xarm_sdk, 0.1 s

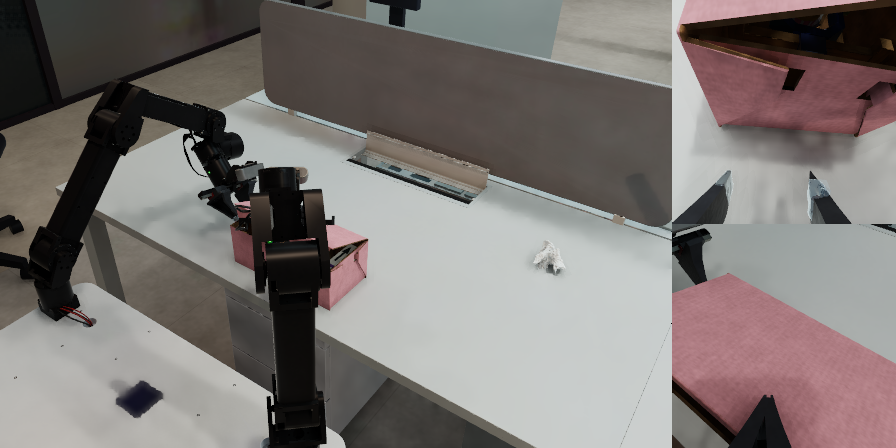R 335 -18 150, 69 46 -56, 56 -83 0, 0. L 402 175 50, -16 -74 -65, -98 2 21, 44. Camera -411 -663 833, 67 48 -57, 58 -81 0
right.set_servo_cartesian([334.7, -18.2, 149.7, -179.6, -55.8, 33.6])
right.set_gripper_position(0)
left.set_servo_cartesian([401.9, 175.1, 49.5, 162.0, -46.6, -78.1])
left.set_gripper_position(423)

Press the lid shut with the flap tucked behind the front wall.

right.set_servo_cartesian([330.6, -17.3, 129.5, -179.1, -54.7, 33.2])
left.set_servo_cartesian([401.9, 175.1, 49.5, 162.0, -46.7, -78.1])
left.set_gripper_position(427)
